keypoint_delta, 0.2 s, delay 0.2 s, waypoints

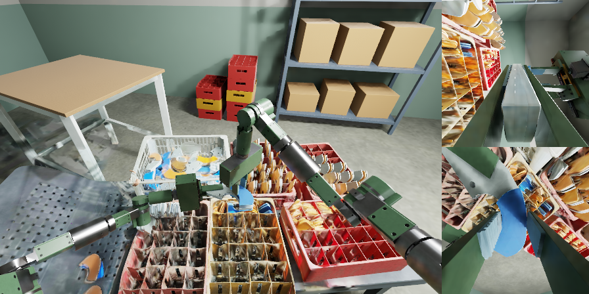R 61 565 490, -1 100 2, 71 -1 70, 35. L -9 601 514, 98 0 18, 1 -100 -1, 12. Base. Camera 908, 0 62 79, 100 1 0

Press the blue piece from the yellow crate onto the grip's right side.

R498503500511501510487501489 L500499499500513502500489502 B500500500
